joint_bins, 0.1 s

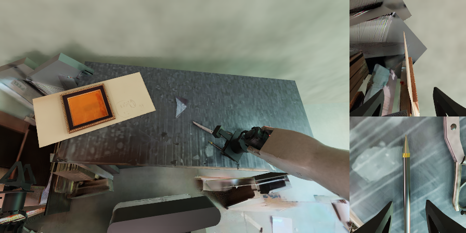R joints 0 -146 13 142 -104 -31 15, 332 -300 20, 13 12 -98, 74 -67 2, 39. L joints -33 4 49 -137 125 32 -21, 347 471 5, 100 -3 3, -4 -13 99, 58. Camera 178 22 726, 41 -16 -90, -12 -98 12

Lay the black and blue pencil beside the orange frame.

128 128 128 128 128 128 127 114 128 128 128 128 128 128 128 167
